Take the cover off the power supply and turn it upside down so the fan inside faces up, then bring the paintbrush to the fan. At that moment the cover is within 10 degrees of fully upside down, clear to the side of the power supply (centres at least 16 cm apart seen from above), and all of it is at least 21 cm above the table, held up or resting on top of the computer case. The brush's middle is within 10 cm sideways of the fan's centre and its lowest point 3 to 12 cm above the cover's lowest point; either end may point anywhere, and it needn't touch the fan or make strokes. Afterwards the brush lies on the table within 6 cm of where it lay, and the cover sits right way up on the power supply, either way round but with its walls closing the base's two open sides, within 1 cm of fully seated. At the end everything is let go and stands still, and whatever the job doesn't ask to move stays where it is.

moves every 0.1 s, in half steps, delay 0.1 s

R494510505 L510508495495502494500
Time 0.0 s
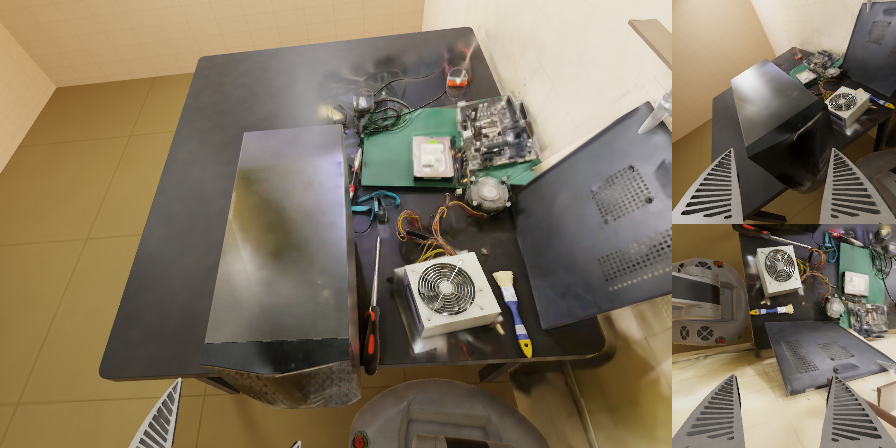C556 R608598292502595531508469595119e589490186 L463596256508560580584539462119e436571118

R489518509500496502500 L517514492493504491500
R485524511 L523518490491506489500
R483526510500494504500 L523520488491506489500e519482486
R483528510500494504500e521500512 L521520488491506489500e524478482
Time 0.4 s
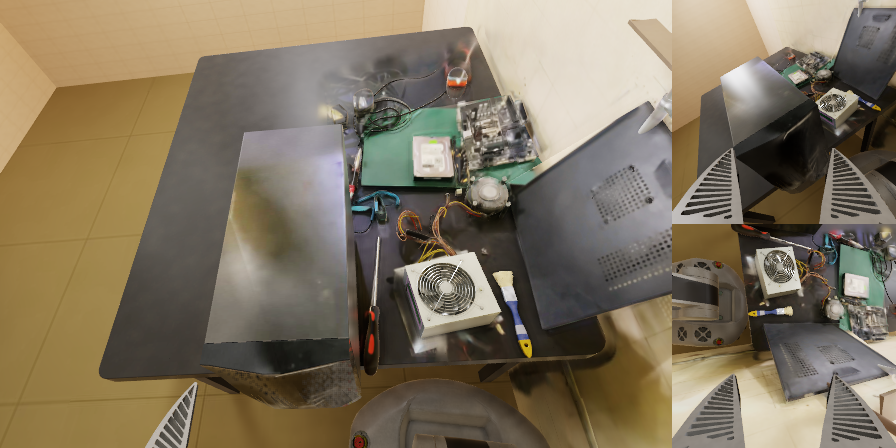C556 R606601294500595532506468595119e590490187 L467599255516563576585530457119e436570119

R488518505e521500508 L509514493493502493500
R490516505 L511512493493504493500
R489520509502498502500 L517514492493506491500
R487526509502496502500 L519516490493506491500e515478491
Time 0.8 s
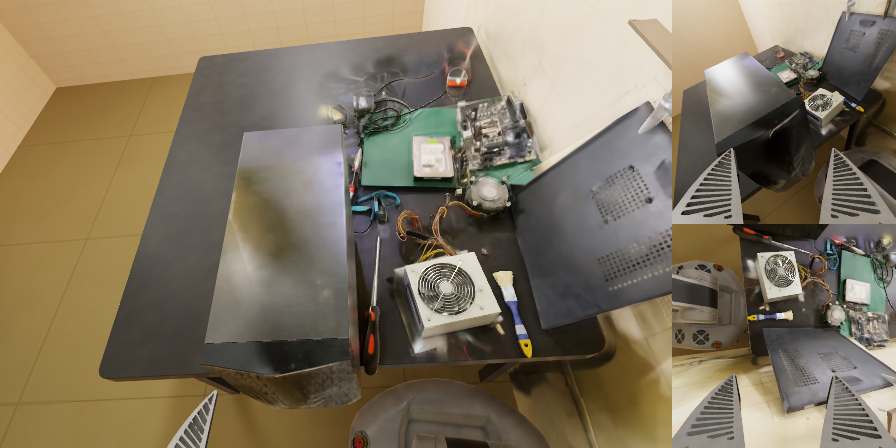C556 R604605296498594533505467594119e593491190 L470602253523566572585522452119e438568117

R483528508500494504500 L519516490493504491500e521470486
R481526508498494504500 L519520488491504489500
R486518505 L513514493493504493500
R487516507500496502493 L514510497495504494500e502478500
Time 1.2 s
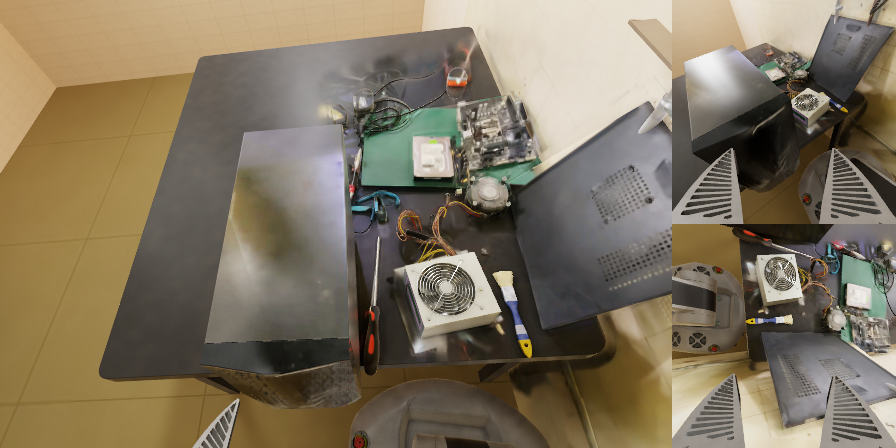C556 R602609297495594533503468595119e594491192 L474605251529567568585515449119e439565116

R485518511502496502493 L520514494493504491500e502474500
R483522510 L521518492491504491500
R484524505500496502500 L521518492491506491500
R485522507500496502500 L524516494493506489500
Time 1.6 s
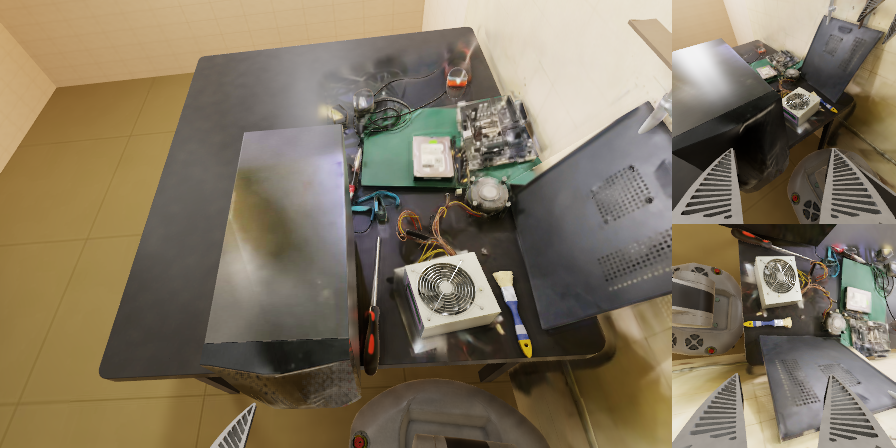C556 R599612300494594534502466594112e594492195 L479609249537569563583505445119e438562117

R485522507500494502500 L522514496495504490500
R485520507 L522514498495504492500
R484518505500496504500 L524516498495504492500
R486518505 L526516498495506492500
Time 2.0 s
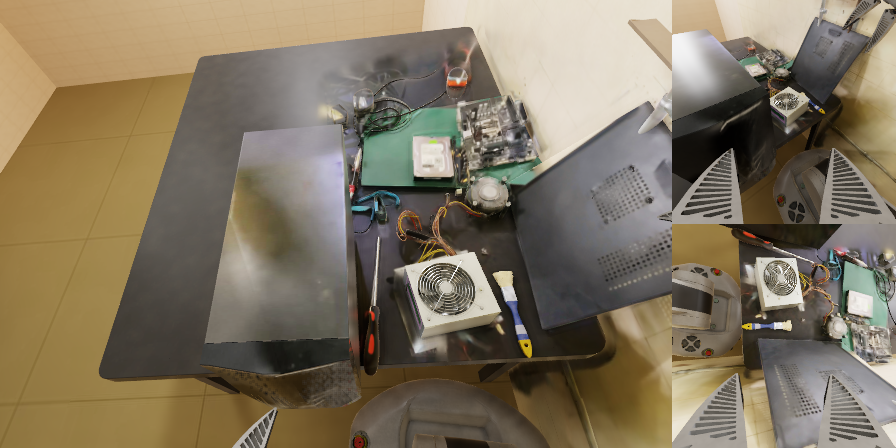C556 R597616301492594534500466594112e595493198 L483612249543568559582498443119e436561119

R486520505 L526516498495506492500
R486520505500496502500 L524516498495504494500
R486518505 L522518500495504494500
R488518505500496502500 L528518497495504492500
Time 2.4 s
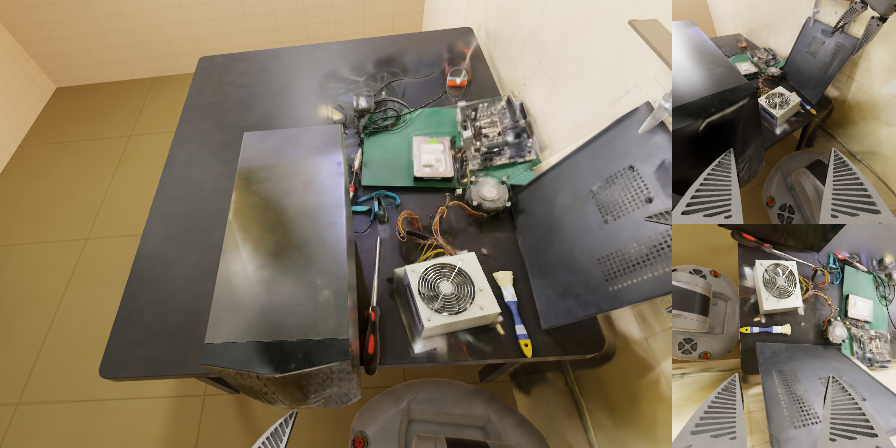C556 R595619303490593535499465594112e595494200 L488615248549568555580491440119e433561121

R488516505 L520514498497504494500
R486516503500496502494 L520514498497504494500e485514511
R486516505500496502494 L524512502497502494500
R486518505 L526514502497502494500
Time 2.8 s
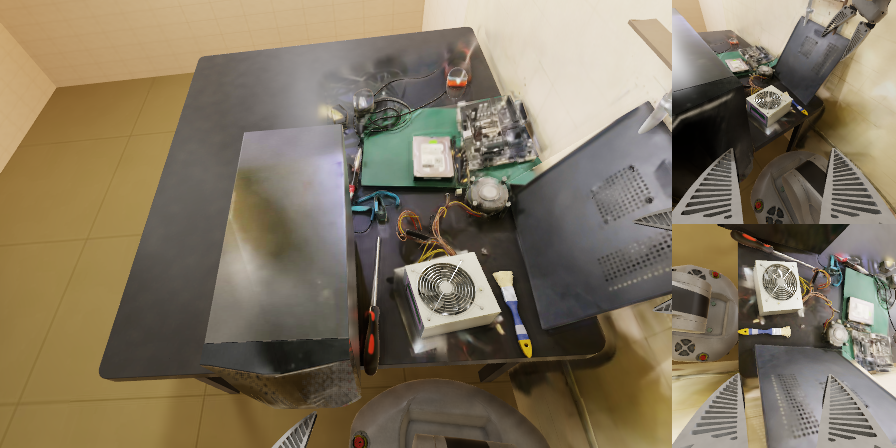C556 R594621304489593535498465594105e596494202 L492618248552567553578487439119e430562124

R484518505500496502500 L530516499497504492500e483514516
R485516509 L526516500497504494500e483518516
R485516507500496504500 L524514502500504496500
R487516507 L524516500499504494500
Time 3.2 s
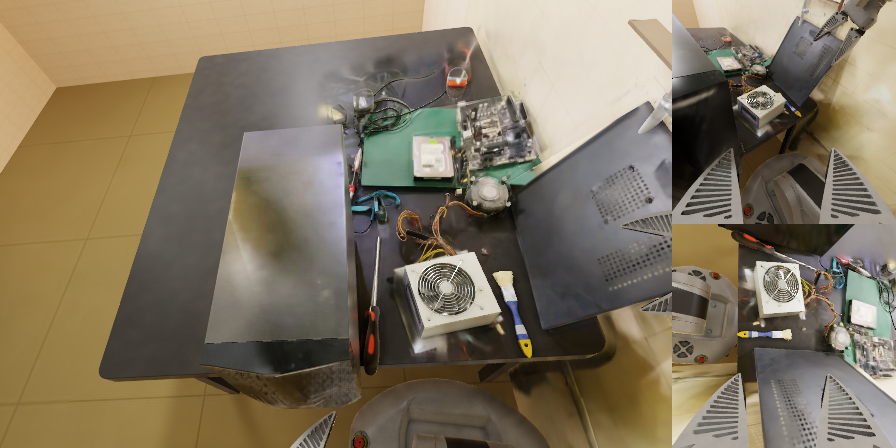C556 R592625305487593535497465594105e596496205 L498622248557565550576481438119e427563127

R489514507e489506515 L522512504499502494500
R489514509502496502500e487506515 L523510508
R491514511 L525512508500502496500
R491516507 L528514503497504494500e482514522
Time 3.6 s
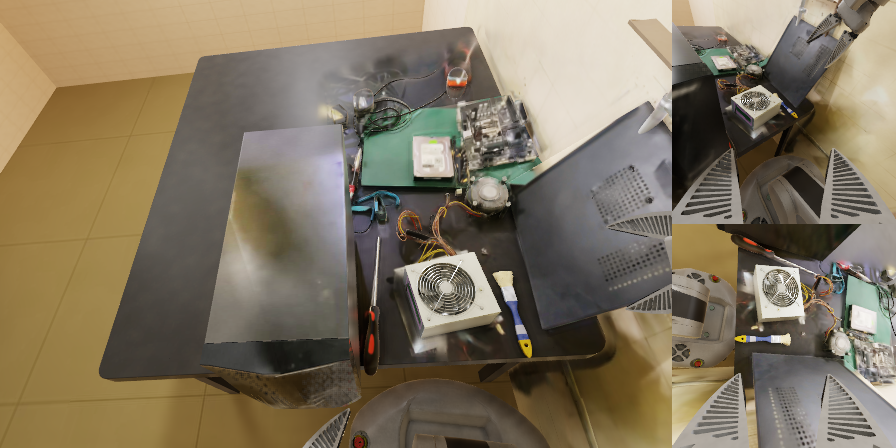C556 R590627306485592535496464593105e595497207 L502624249559564549575479438119e425565130

R491516507500496502500 L525516508499502494500e482516524
R489514509 L523514510
R487516507 L523512510502502496500
R489516509502496502500 L525514508499502494500
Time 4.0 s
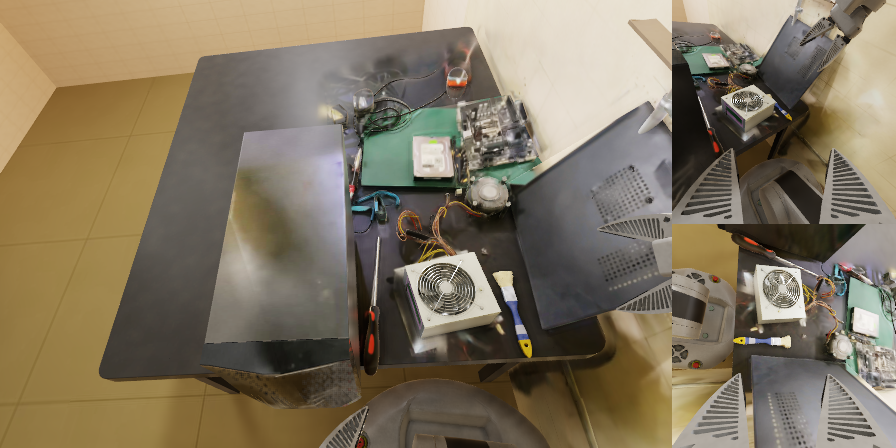C556 R588630307484592535494464593105e595498210 L507628250563561548573474437119e421567135

R489514509 L523512510
R487514507500496502495 L519510514502500498500
R487514507500498502495 L519514514502502496500e484516526
R487516507500496504500 L520514516e484518528
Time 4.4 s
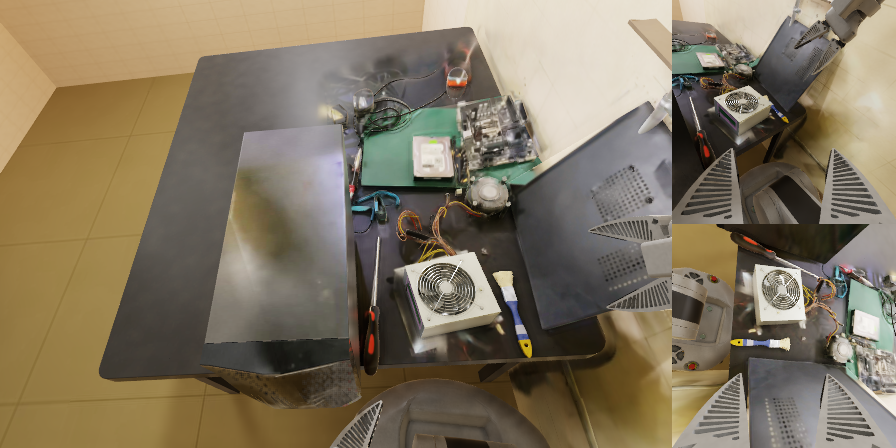C556 R587633309482592535493463593100e596499213 L512631252565560547572472436119e418568140

R487516507 L518510520504498496500
R487516507e495508514 L520512520
R489514509502498502500 L518510520502500496500
R487514509 L520512518502500496500
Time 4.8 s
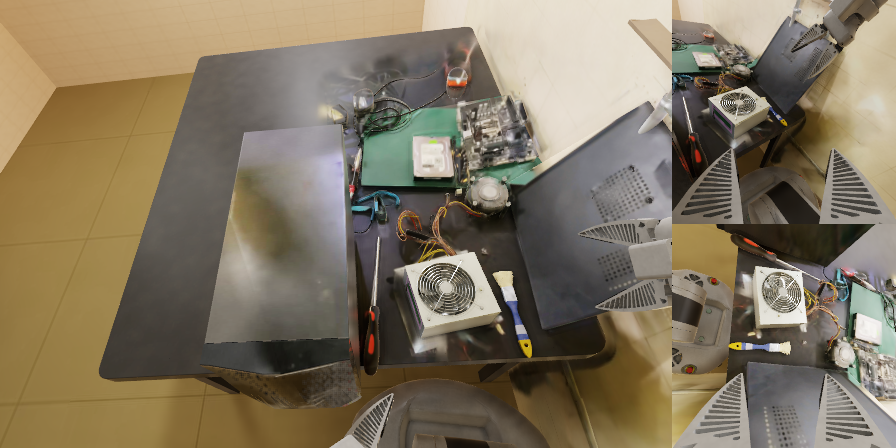C556 R585636310480591535492463592100e596501215 L515634255566558548572470437119e415571145

R491514507500496502500 L516512519
R491514507 L516510519504498498500
R489516509502496502500 L514512523506498497500
R491516509 L514510523506496497500
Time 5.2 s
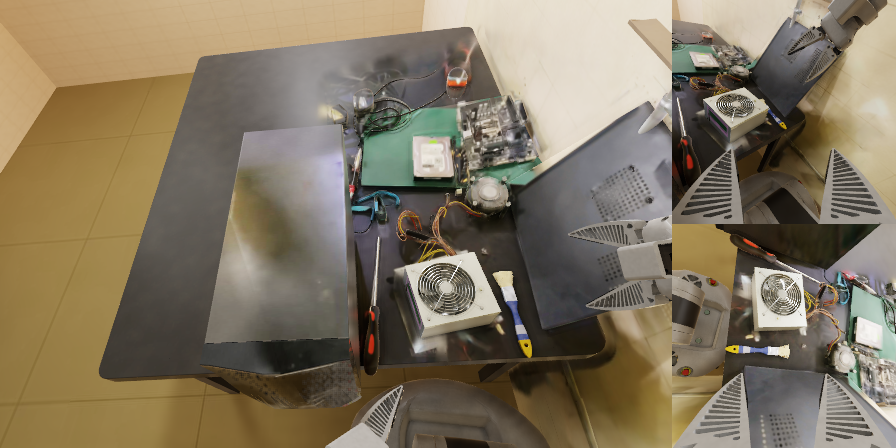C556 R583639312479591536491462592100e596503218 L519638259567555550571469437119e413573151

R489516507500498502500 L514510523506496497500
R489514507500496502500 L516512523504496498500
R487514507 L516512523504496498500
R487516507502498504500 L516512523506498497500
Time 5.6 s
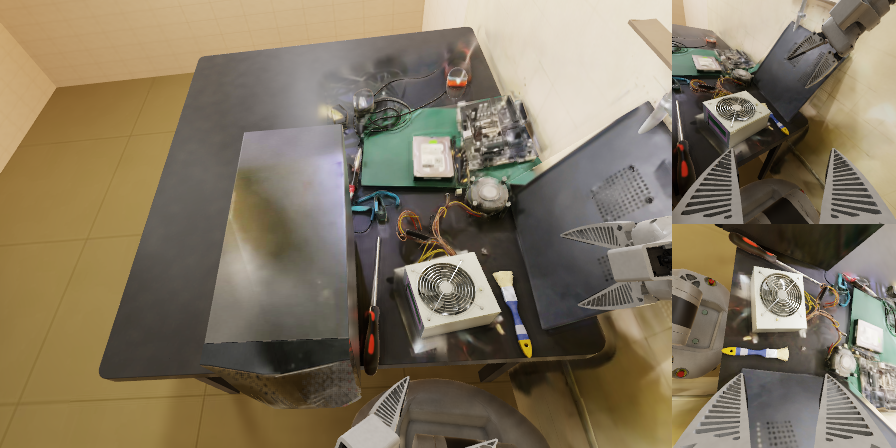C556 R582642313478591536489461592100e597504221 L522641263566553553573469439119e411576156

R487514507 L514510521
R486516503500496502494 L512510523506496499500
R486516505500496502494 L512510525506494499500
R485516507 L514508525506494497500
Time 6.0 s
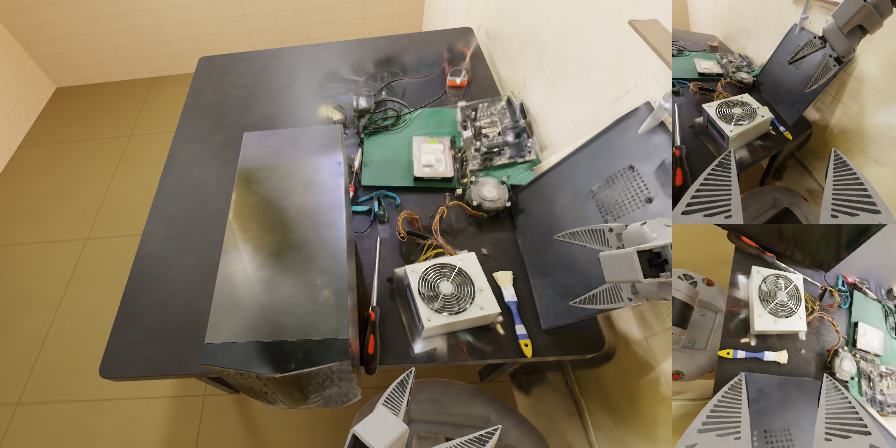C556 R580645314476590536489460591094e597506223 L525644267566550556574470440119e410578162

R485516507500496504500e492512517 L514510525508496497500
R485516507 L512512525508496499500e496502543
R489516507502496502500 L513512527506494499500e496500547
R489516507 L516516521504494498500
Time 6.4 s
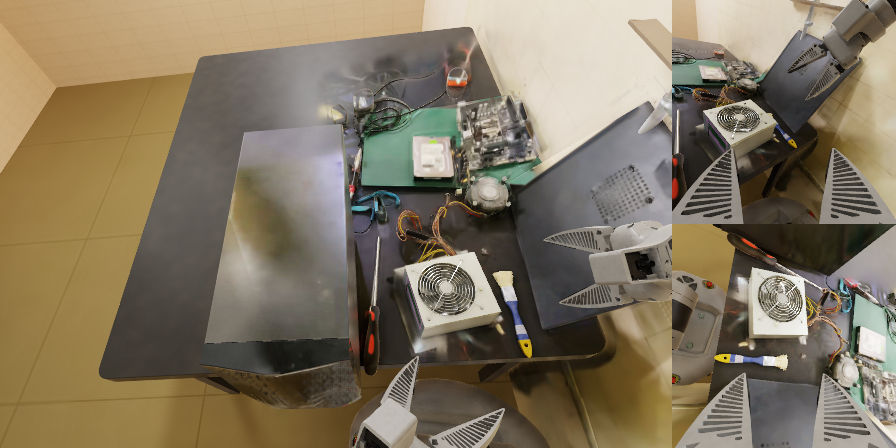C556 R577647316473589536488459590094e596508226 L528647271564547561576471442119e409580169

R490514505 L514510521506496499500
R491514507500498502500 L508508525508496499500
R489516509502496504500 L507508528508496499500
R487516507 L507508529508494499500
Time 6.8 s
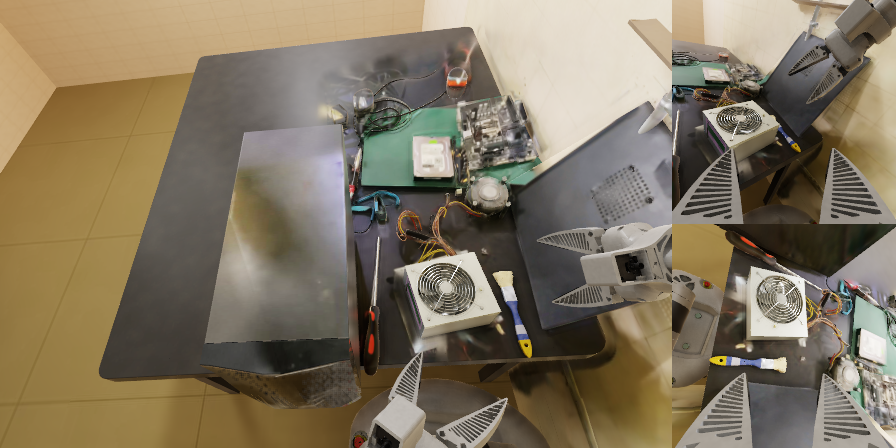C556 R576650317472589537487459590094e596510228 L530650275562545564578472443119e409582176

R491516507 L507508529508494499500
R491514509502498502500 L507508529508496499500e505526532
R489516509 L507508531508496499500e506534526
R486516505500496502500 L504498540512494499500
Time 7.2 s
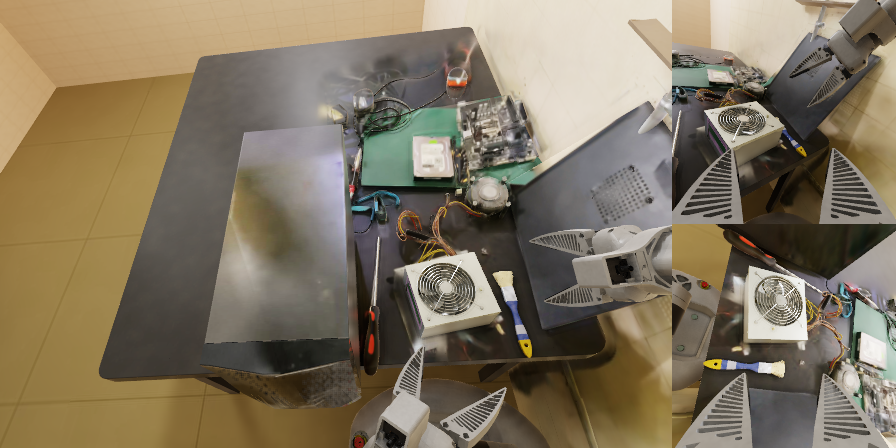C556 R574653318471588537486457589094e597513231 L531654279560542568580473446119e410585185

R488514505 L504496538512494499500
R486514505500496504495 L503500534510494499500
R487516507502496504495 L499500536510496499500e507554489
R489516507 L498496540510496499500e507572465
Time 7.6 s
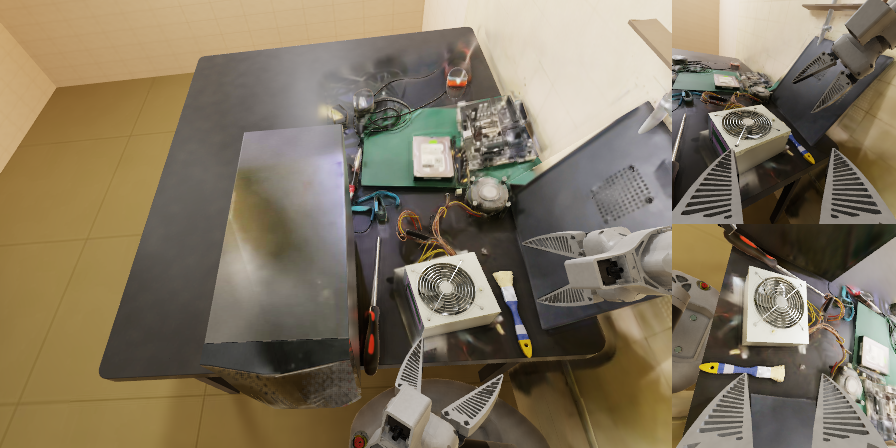C556 R572656319468587537485457589089e597515233 L532656284558538572581476447119e412591190

R491516507 L496502539508492497500
R489516507502496502500 L498502538510494499500
R489516507 L496502539508494499500
R486516505 L495502537508494499500e515546487
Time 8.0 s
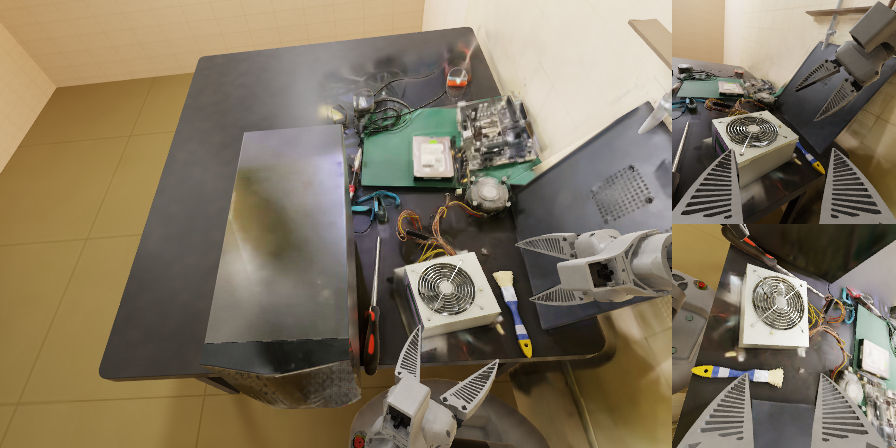C556 R571659320467587538484456588089e597518235 L532659290555534576583477450119e414602186

R489514507500498502500 L495506531508494499500e515546485
R489514507500498504500 L496510524506496497500
R488512505502498504500 L496506524506496497500
R490510503e489512509 L496504524506496499500
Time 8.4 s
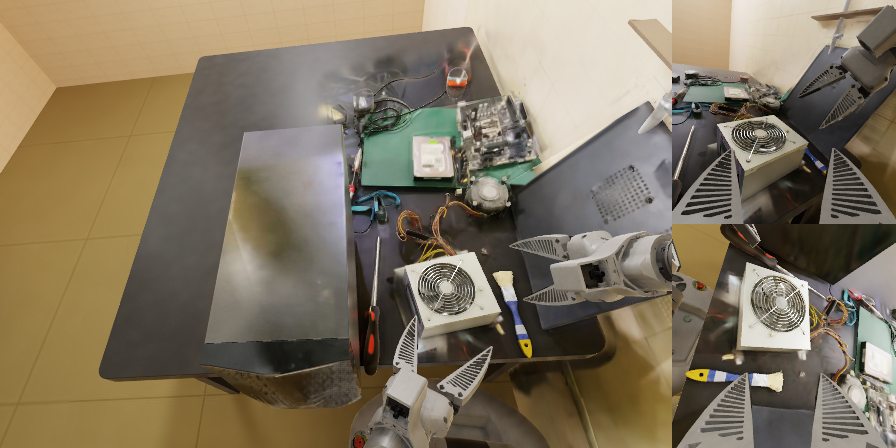C556 R569662322465586538483455588089e597520237 L531661295553531579585479451119e416609185

R492510503500498502500e487512509 L498502520
R492510503 L498502518504498500500
R492508505 L498504516504496500500
R494508505502498502500 L498502516
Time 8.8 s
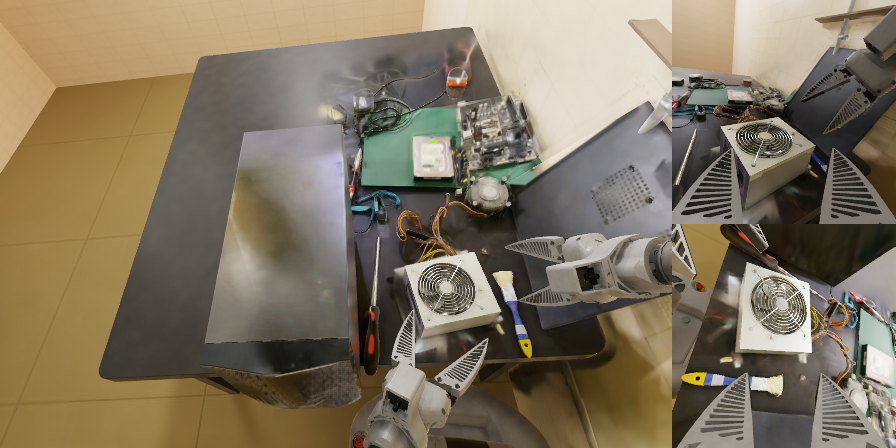C556 R568663322465586537483455588089e596522239 L531662298552529580585480452119e418613185

R494506505 L497500514504498498500
R496506502 L497502512
R496504504 L499502510504498500500
R496506504 L499500510
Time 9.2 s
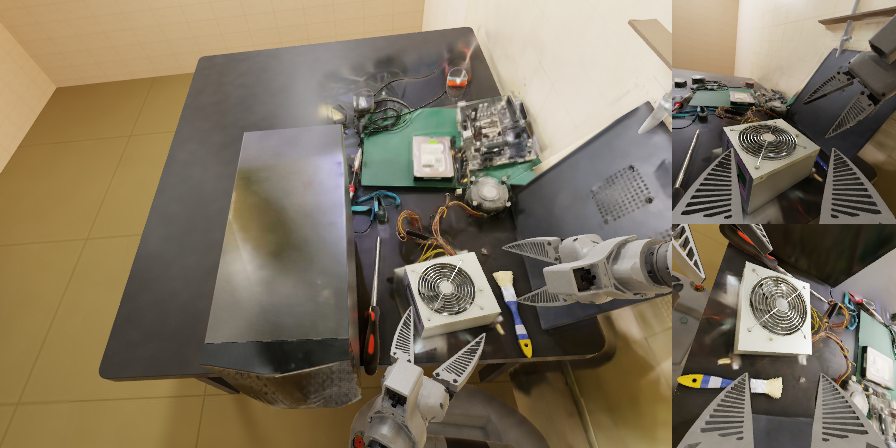C556 R567664323464585538483454587089e596523240 L531663300551527582586480453119e419615185

R494504505 L499500510
R494504505 L499500510
R496504504500498500500 L499500508502498500500
R496504502 L499502506e507514493
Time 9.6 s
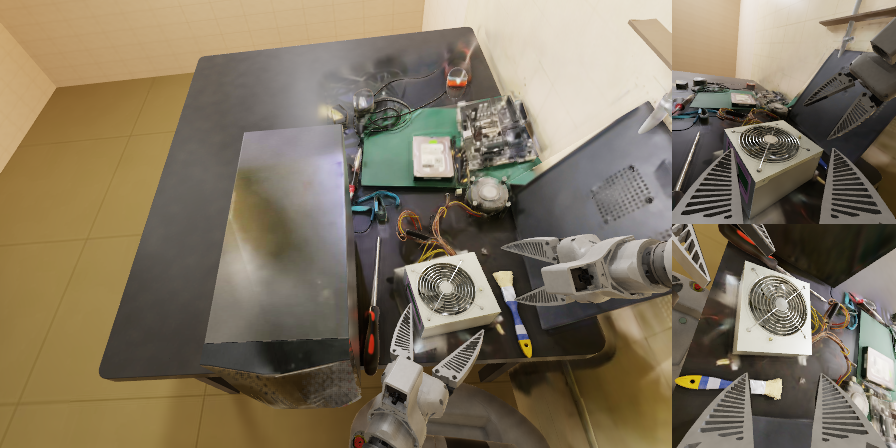C556 R567665323464585538482454587089e596524240 L530664302550526582586480454119e420617185

R496504500 L499500506
R498504498 L499502506502498500500
R498504500 L499504506
R496504500 L499502506
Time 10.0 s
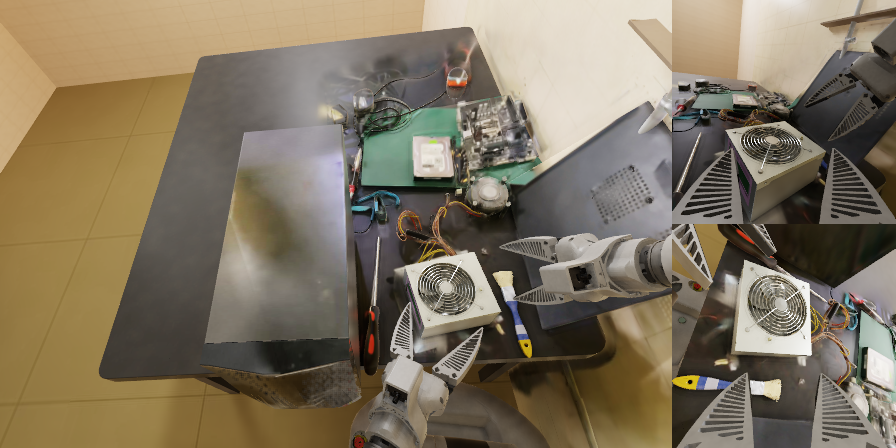C556 R567665324463585538482454587089e596524240 L530664303549526583587480455119e421619184

R496506500500498502500 L499500506
R496506500 L501500506502500500500
R496504500 L501500506
L501498506504500500500
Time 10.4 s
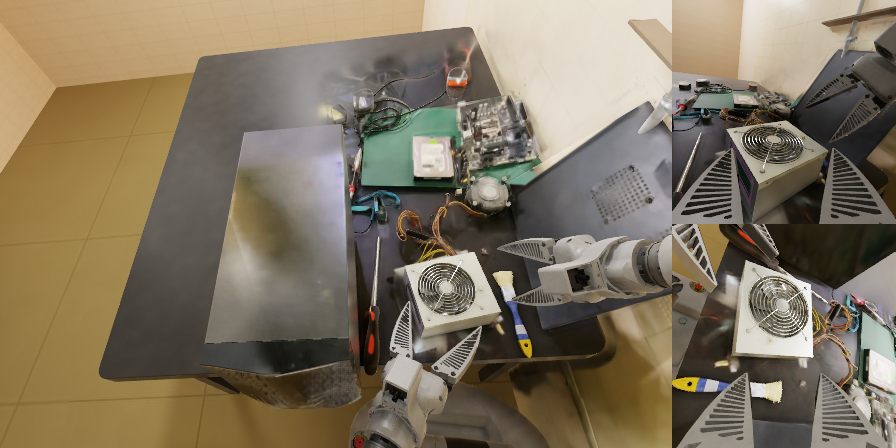C556 R566666323463585537482454587089e597525241 L530665304549525583587481455119e422619184

R498502502 L501500506
R498502504 L501500506
L500498504
hold
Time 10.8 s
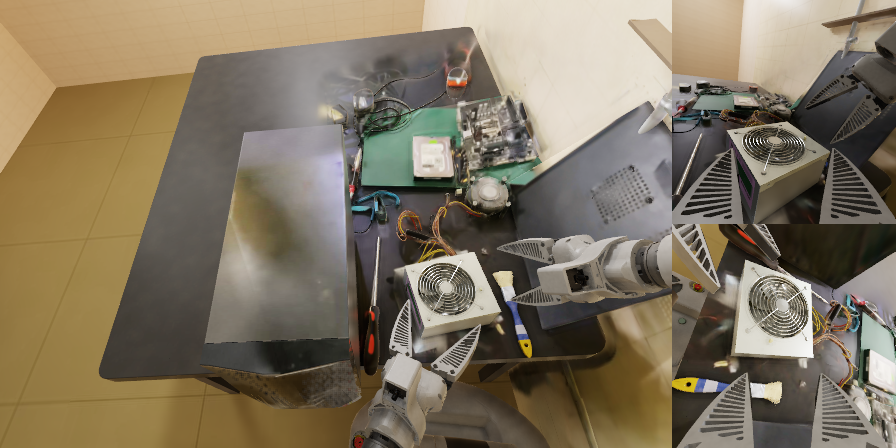C556 R566667324462585537482454587089e597526241 L530665304549524584587481455119e422620185

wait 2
R496510500 L500510502
R494518499 L500522504
R494524497 L501528506
R494524497 L501526508
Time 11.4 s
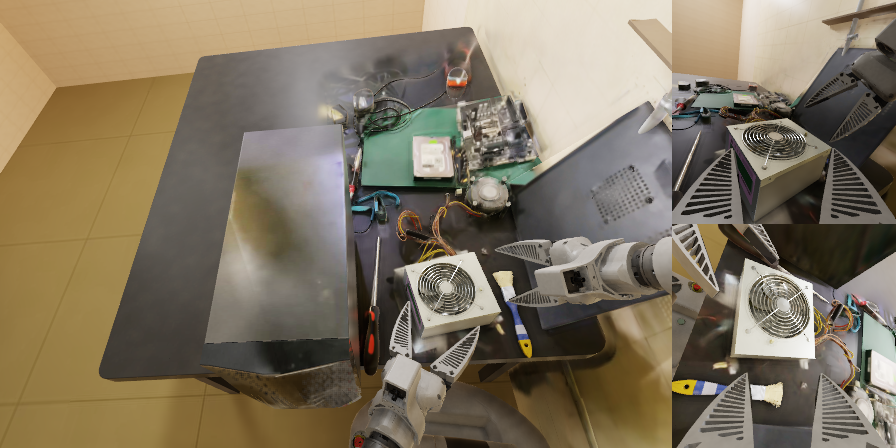C556 R565669324462585537482454587089e597527242 L530669305549524584587481454119e423622185

R494526499 L501524508
R492526499 L501524506
R490524497 L499524506
R490522497 L501524506
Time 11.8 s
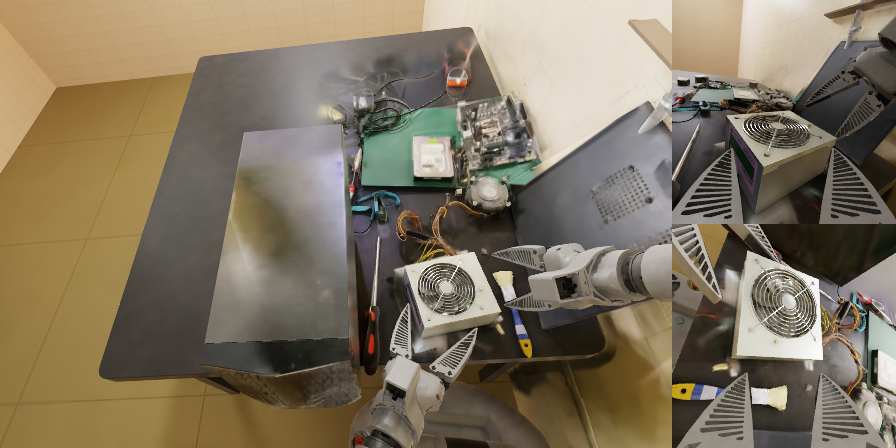C556 R564674323462585537482454587089e596530244 L530675306549524584587481454119e425625185

R492522499 L503522508
R492520499 L505520508
R492518499 L503518506e516518495
R492516499 L503516506e513516493
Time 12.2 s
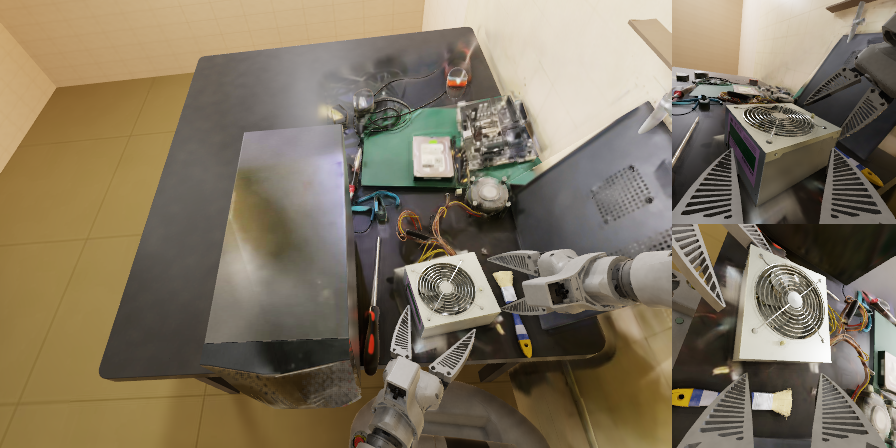C556 R563677323462585537482454587089e596533245 L531679306550524584587481454119e428628185

R494514501 L501516506
R494512501 L500516504
R494512501 L502512504
R494510501 L502510504
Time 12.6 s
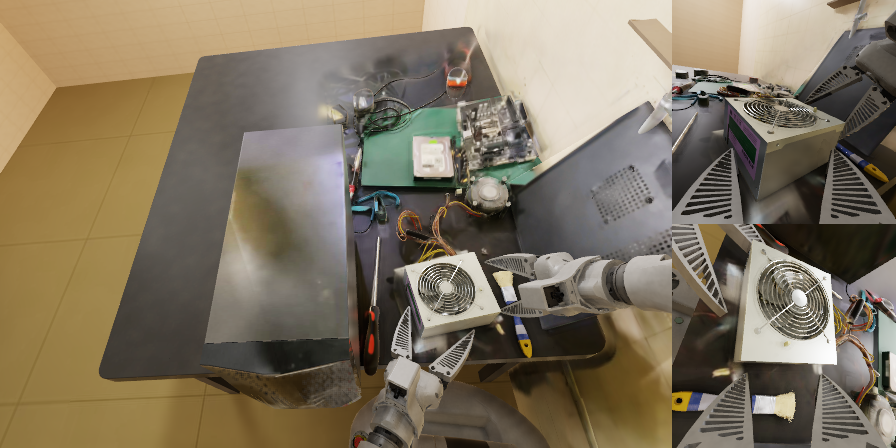C556 R563680323462585537482454587089e595534246 L531683307549524584587481454119e430630184

R490508499 L504504504
R488506499 L506500503
R488506499 L506500501
R490506499 L506500501
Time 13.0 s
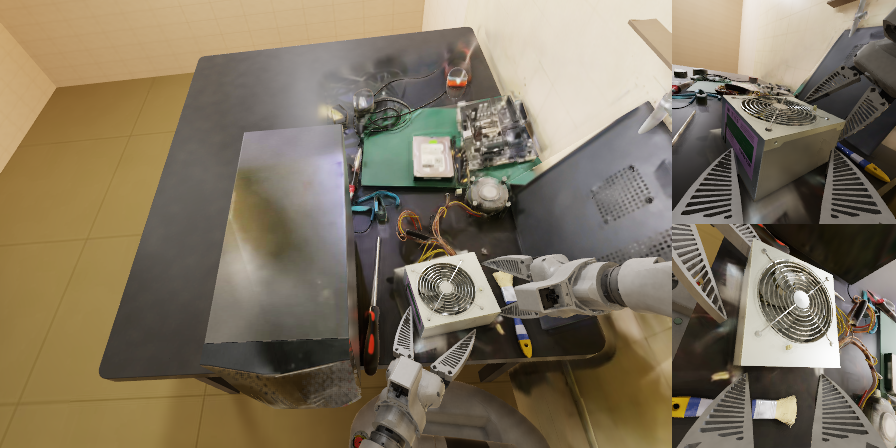C556 R561681323462585537482454587089e595535247 L532683308549523584587481454119e431631185

R490506499 L504502502
R494504499
R494502499 L504502500
R492502499 L506502499
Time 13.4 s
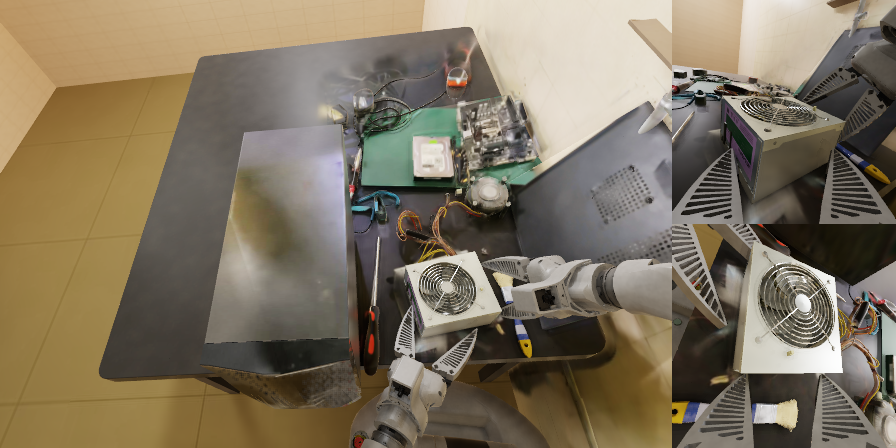C556 R560681323462585537482454587089e594536247 L533683308549523584587481455119e431631185

R492502499 L506502501
R490500497 L508502499
R487500495 L508502499
R485500493 L510502499
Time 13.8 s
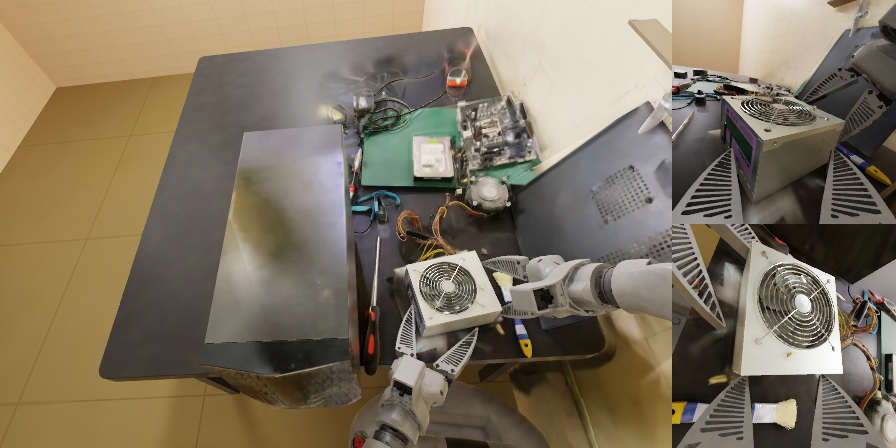C556 R560682323463585538482453587089e594536247 L534683308549523584587481455119e432632185

R483500494 L510502499
R481500492 L512502497
R479500490 L512502497
R477500490 L512502497
